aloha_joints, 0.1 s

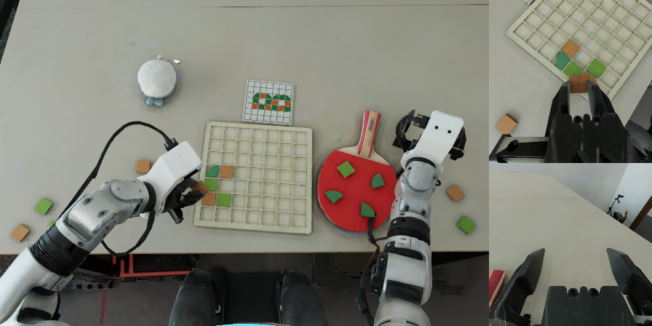R joints -38 -26 -18 60 7 -8 -7, 420 -381 56, 85 -50 -17, -48 -87 14, 84. L joints -40 59 -38 -13 -55 53 -22, 295 87 46, 34 -57 -75, -82 -58 7, 24. Camera 89 3 678, 38 -1 -93, -2 -100 0
[-0.698, 1.033, -0.664, -0.233, -0.952, 0.918, -0.380, 0.28, -0.659, -0.449, -0.315, 1.047, 0.123, -0.145, -0.116, 1.00]

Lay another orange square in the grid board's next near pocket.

[-0.929, 0.933, -0.896, -0.094, -0.752, 0.863, -0.691, 0.14, -0.659, -0.449, -0.315, 1.047, 0.123, -0.145, -0.116, 1.00]
